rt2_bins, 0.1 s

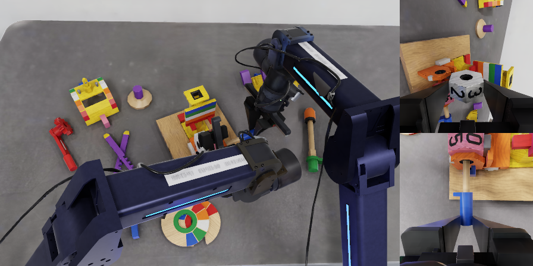R 392 -149 66, -23 18 -96, 89 43 -13, 17. L 316 -23 127, 72 38 -58, 55 20 81, 46. Camera 8 -2 700, 51 -2 -86, 0 -100 2

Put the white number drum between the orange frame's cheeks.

0 128 128 128 128 128 128 255 129 126 126 128 124 127 255
